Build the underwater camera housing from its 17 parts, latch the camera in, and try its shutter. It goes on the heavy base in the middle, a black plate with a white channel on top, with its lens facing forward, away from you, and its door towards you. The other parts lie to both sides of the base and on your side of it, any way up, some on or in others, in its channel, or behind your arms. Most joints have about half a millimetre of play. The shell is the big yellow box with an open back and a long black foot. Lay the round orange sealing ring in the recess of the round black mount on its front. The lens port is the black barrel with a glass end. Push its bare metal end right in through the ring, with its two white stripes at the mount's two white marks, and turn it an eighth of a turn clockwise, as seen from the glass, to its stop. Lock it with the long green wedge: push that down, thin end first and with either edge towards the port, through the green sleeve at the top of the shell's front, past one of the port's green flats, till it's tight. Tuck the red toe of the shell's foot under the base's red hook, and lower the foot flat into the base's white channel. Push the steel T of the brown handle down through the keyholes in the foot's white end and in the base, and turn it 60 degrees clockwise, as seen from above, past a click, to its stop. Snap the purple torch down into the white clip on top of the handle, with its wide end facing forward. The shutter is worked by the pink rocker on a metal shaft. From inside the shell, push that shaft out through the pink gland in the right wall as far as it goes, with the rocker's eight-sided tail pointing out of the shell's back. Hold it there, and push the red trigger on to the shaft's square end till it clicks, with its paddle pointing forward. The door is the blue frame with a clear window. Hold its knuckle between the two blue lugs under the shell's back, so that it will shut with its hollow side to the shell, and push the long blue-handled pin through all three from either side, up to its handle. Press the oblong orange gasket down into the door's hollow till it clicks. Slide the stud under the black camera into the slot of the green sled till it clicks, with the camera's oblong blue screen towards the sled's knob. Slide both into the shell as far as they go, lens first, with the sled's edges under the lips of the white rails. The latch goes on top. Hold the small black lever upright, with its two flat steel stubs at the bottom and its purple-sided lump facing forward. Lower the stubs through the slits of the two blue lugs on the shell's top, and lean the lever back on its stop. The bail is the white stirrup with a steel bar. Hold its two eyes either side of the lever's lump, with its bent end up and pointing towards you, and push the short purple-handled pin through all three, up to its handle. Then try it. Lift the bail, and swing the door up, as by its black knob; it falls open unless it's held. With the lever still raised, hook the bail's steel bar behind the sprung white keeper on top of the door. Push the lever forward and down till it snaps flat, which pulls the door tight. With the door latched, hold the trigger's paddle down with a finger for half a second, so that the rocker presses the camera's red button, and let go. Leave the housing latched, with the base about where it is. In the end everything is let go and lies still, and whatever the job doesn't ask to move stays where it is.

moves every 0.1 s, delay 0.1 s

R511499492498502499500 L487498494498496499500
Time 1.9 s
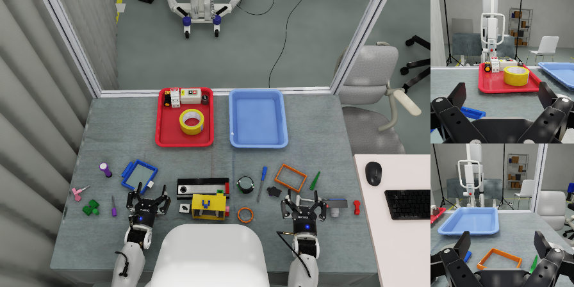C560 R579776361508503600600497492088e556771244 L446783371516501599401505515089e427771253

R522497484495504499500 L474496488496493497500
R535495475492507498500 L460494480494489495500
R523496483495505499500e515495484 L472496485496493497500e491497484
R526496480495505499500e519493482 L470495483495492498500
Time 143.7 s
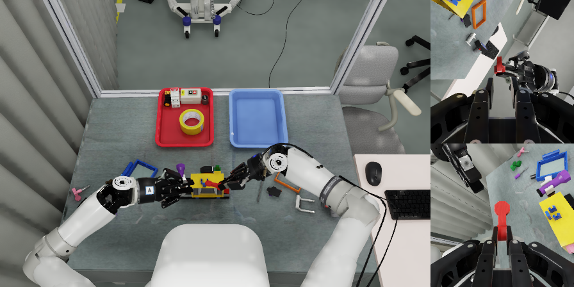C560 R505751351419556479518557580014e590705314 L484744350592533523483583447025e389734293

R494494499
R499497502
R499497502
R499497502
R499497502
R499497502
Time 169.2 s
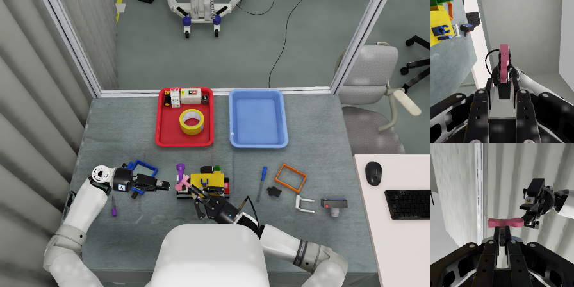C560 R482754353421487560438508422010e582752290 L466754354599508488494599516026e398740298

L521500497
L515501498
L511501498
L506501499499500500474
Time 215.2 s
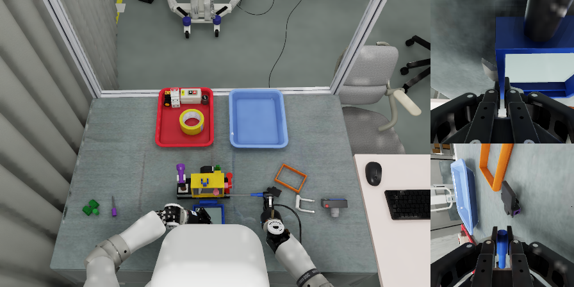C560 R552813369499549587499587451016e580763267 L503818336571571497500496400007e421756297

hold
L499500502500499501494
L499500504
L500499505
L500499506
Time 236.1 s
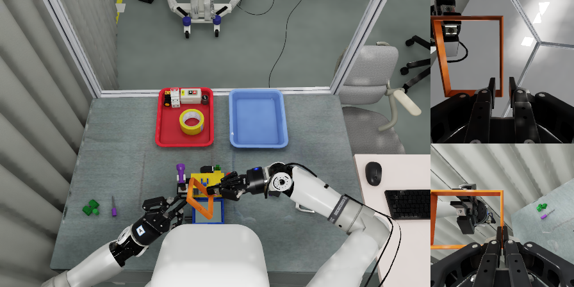C560 R496733341403523488504559581005e598715305 L481715330572444542570556456020e390749269

L508493503
L505496501501500501480
L502498500501500501480
L501500500500501500491
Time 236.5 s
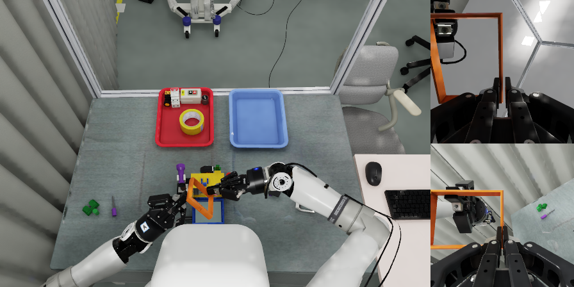C560 R496733341403522488504559581004e598715305 L483713332572444541570557456007e392750272

hold
hold
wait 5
R500500500499500500514
R500500500499500500510
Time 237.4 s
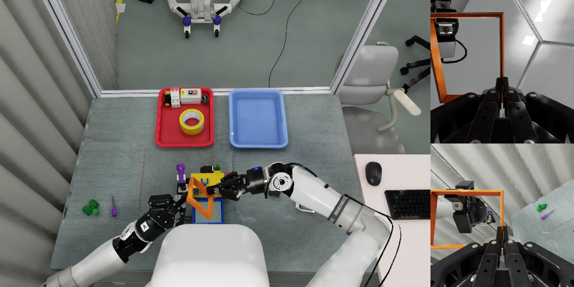C560 R496732341403522488504559581006e598715305 L483713331572444541569557455005e392750272

R500500500500500500507
hold
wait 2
R507499501
R514497502
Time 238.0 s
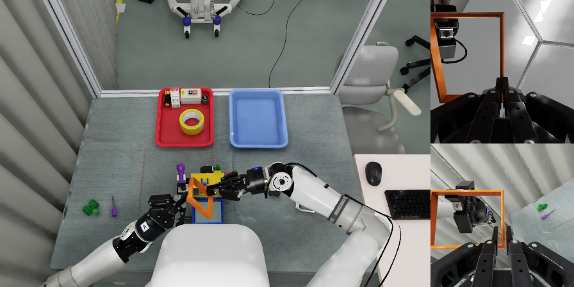C560 R497732341403522488504559580014e599715305 L483713332572444541569557455005e392750272

R523495504
R528493505
R518495505
R505497503e502504497
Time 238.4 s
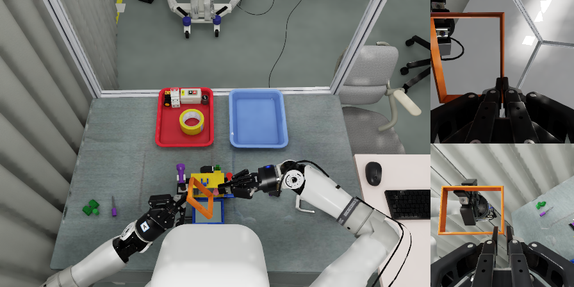C560 R505731342403522488504560580014e602713302 L483713332572444541569557455005e392750272

R500498500e499506499
hold
hold
hold
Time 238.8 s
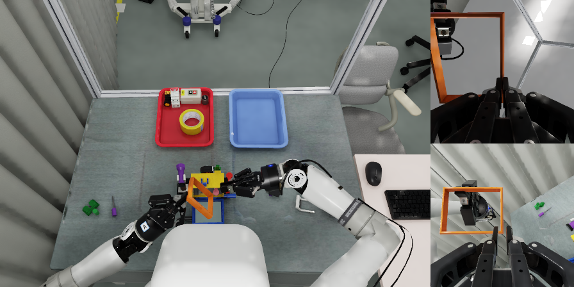C560 R506730342403522488504559580014e604714300 L483713332572444541569557455005e392750272

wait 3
R513507502497507503500
R527514505494513506500
R544525507490521509500 L506506495507501505496
R553528507488526511500 L512512491514502510496
R558533505486528510500 L517519489521503515496
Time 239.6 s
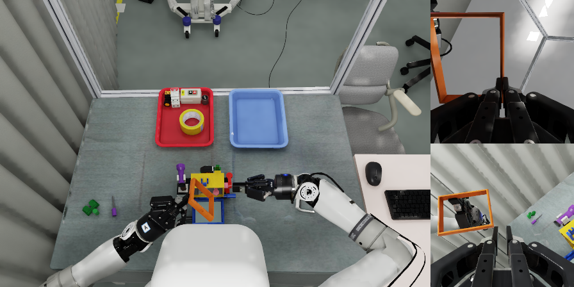C560 R519736345401510510514568572014e610717289 L485715330575445536566563459005e392750273

R557532504487528509500e520506452 L520523487526505518496
R557532502487528509500e515503456 L519526488527506519496
R558533501487529509500 L518526490528506519496
R558531500488529508500 L516527491528507519496
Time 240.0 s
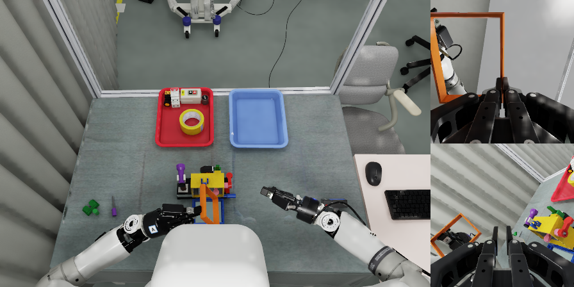C560 R542748347413501549528582550014e617718271 L493725324590458510543589486005e393749279

R558530499489529508500 L514528492527509519496
R557530497489529508500 L511530495526509519496
R558530495489529508500 L510530497527510518496
R558529492490529507500 L508532499526511518496
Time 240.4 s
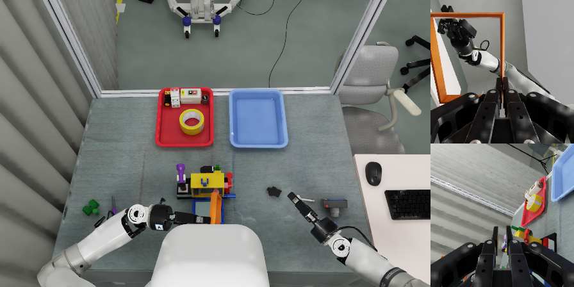C560 R566759348442500582532592523014e620716261 L499739320598486485517596521005e395746287

R558528491490530507500e501502482 L507533501526511519496
R558527489491530507500e501503483 L505534504525511520496
R558526487491530507500 L503535505525512520496
R557524486492530507500 L501537508524513520496
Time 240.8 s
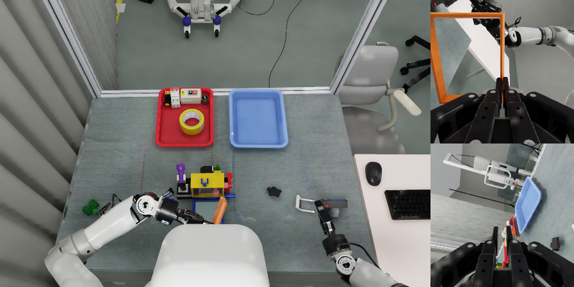C560 R592770344484508598526597497014e621716255 L501754320592524470497583555005e400742297

R557521485492530507500 L500538510523513521496
R556521483492529507500 L498539512522513522496
R556519483493529506500 L496539513521513523496
R545515486495523505500e499505491 L494540516521513524496
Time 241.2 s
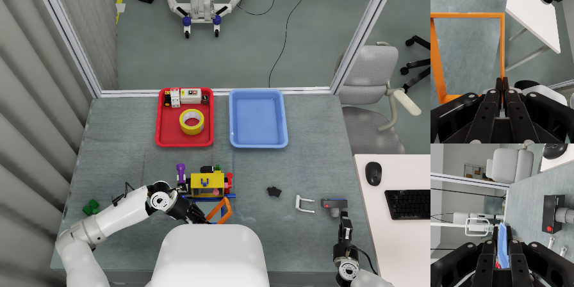C560 R616779337527520594509597477014e621716252 L500772324572562469487556582005e407738306

R531510489496516504500e498506490 L493540517520513524496
R517507492497509502500 L490540519519513525496
R505502497 L487540521519512526496
L485539524519510526496
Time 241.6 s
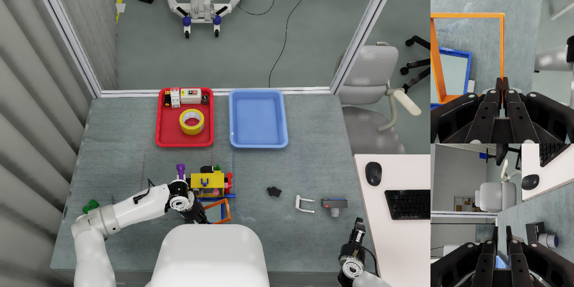C560 R627783333544526586499596472014e620718250 L496791332538591482489523597005e417736314

L484538525518509527496
L487528520514506522496
Re498505491 L492518514510504515496
Re498506490 L495517508505502508496
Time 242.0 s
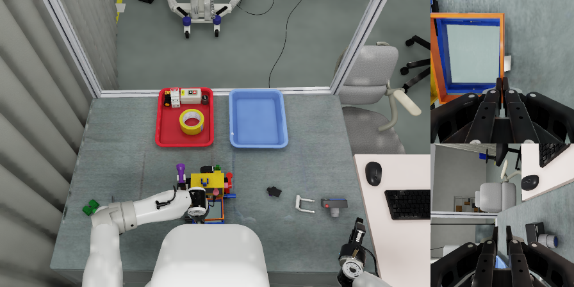C560 R627783333544526586500596472014e620718249 L489805341504600504497496600005e428735318

R501502497 L499517502
L500511499
R501498502 L499504498
hold
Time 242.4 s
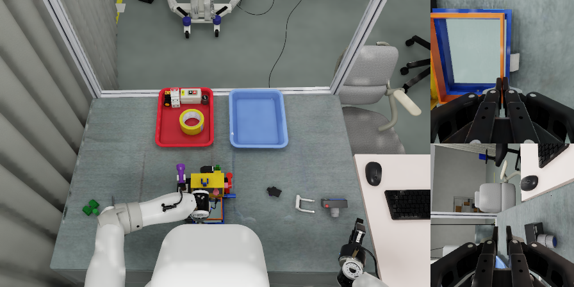C560 R627783333544526586499596471014e620719248 L489810343499600507498493600005e431736317

hold
hold
hold
hold
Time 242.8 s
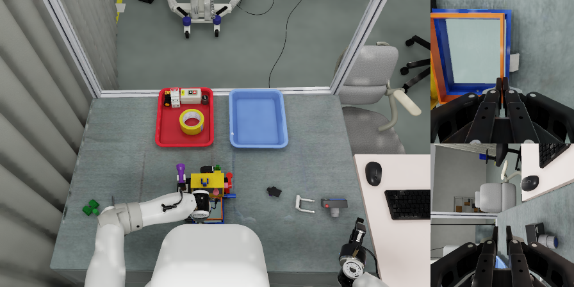C560 R627783333544526586499596471014e620719247 L489810343499600507498493600005e431737317

hold
hold
L500503500
L500506500
L500507500
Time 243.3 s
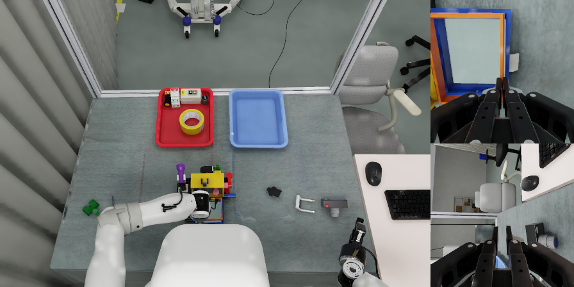C560 R627783333544526586499596471014e620719247 L489810343499600507498493600005e431737317

L501507499
L501505500500501500496
L501504500
L502504500
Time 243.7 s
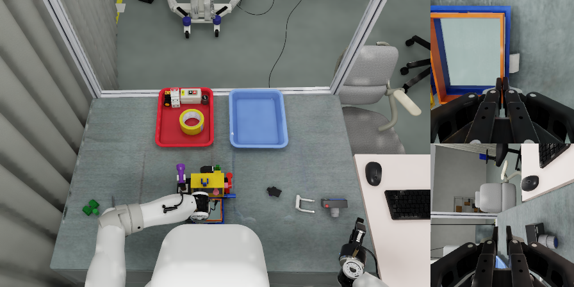C560 R627783333544526586499596471014e620719247 L488813343499600507499493600005e432738317

L502504500
L501504500
L501504500
L501504499
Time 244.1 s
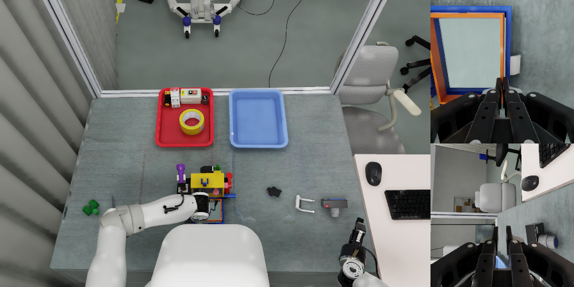C560 R627783333544526586499596471014e620719247 L489814343499600507499493600005e432738317

L500504499
L500505500
L500505500
L500505500
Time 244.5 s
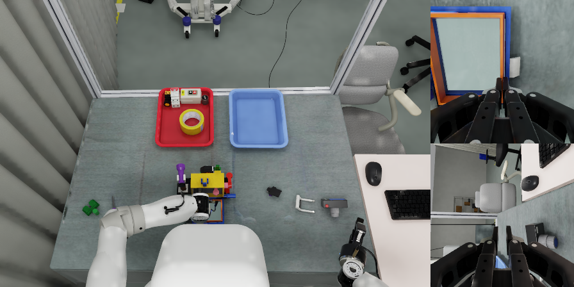C560 R627783333544526586499596471014e620719247 L489816343500600507499493600004e433739316

L500500500
hold
hold
hold
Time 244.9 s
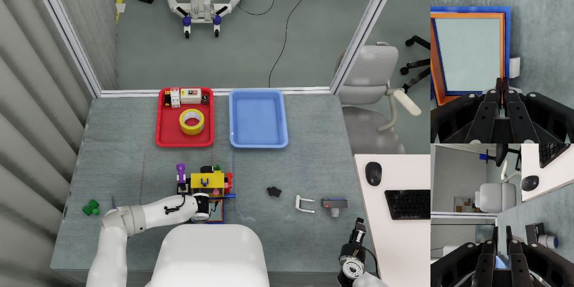C560 R627783333544526586499596471014e620719247 L489816343500600507499493600004e433739316

L500500500500500500514
L500500500500500500509
L500500500500500500506
hold
hold
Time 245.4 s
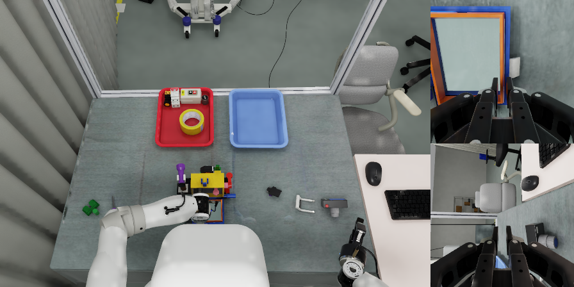C560 R627783333544526586499596471014e620719247 L489816343499600507499493600013e433739316

hold
L500497500
L500494500
L500489500
L500486501
L504490506504487497540
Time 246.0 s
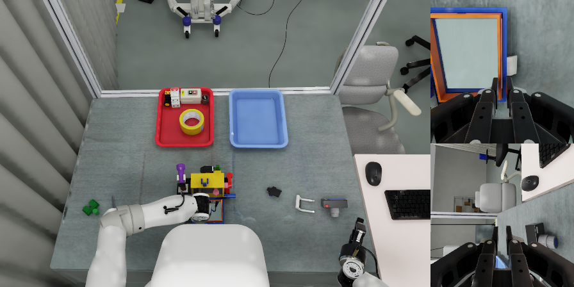C560 R627783333544526586499596471014e620719247 L489813342499600506499494600013e432739316

L507495510508473496540
L508500507507470495540
L509500507506470493540
L509500508506470492532
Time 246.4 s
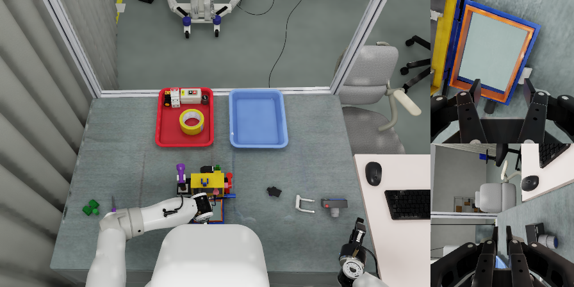C560 R627783333544526586499596471014e620719247 L491811346501599517462485591064e432741314

L509500509506471492517
L509501510505471491500
L509501511504470489500
L507502512504470489500
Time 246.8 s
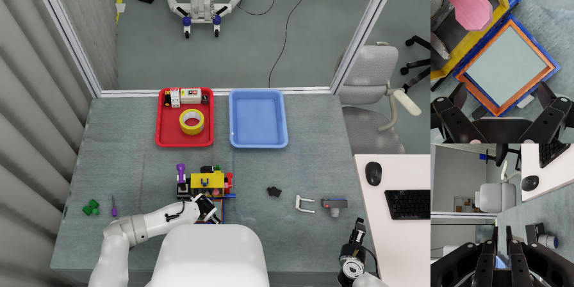C560 R627783333544526586499596471014e620719247 L494811351504596526424485563088e434746311

L507502512504471488500
L506502509503477490500
L504502505501483493500
L503501502500492496500
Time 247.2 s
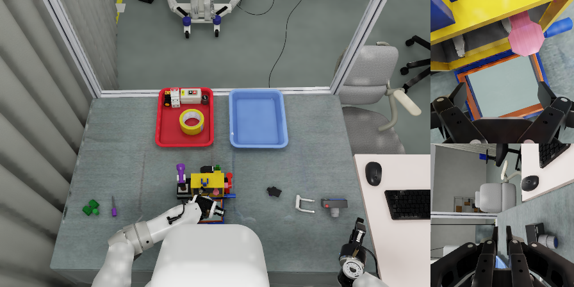C560 R627783333544526586499596471014e620719247 L496811356506594534404496529088e437751306

L503501500e504505495
Le503504496
L501501498
hold
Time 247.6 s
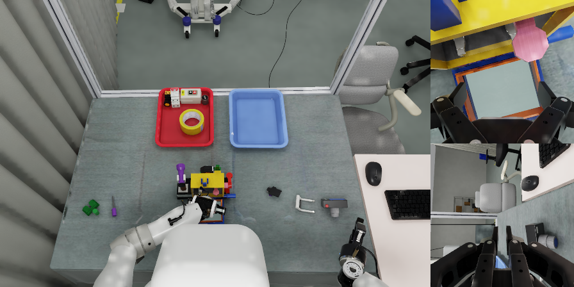C560 R627783333544526586499596471014e620719247 L496812357507594534403498525088e439753305

hold
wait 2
L500504501
L500508501
L501507500500499501500
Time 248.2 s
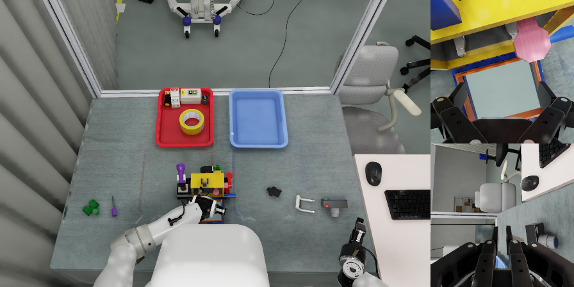C560 R627783333544526586499596471014e620719247 L496812357507594534403498525088e439753304

L501505499
L501505500
L500506499e504507492
L500505499e505507492
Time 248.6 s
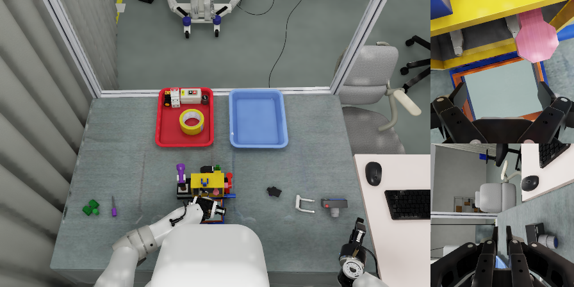C560 R627783333544526586499596471014e620719247 L496815357506594535403497524088e440754303

L501506497
L500505498
L500505499
L500505499
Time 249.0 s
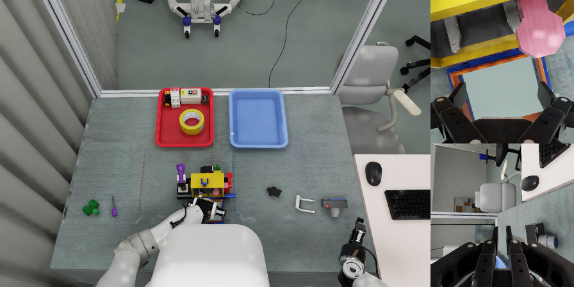C560 R627783333544526586499596471014e620719247 L496817357506594534403497524088e441756301

L500504499
L499505499499500501500
L499505498
L500500500500500500500
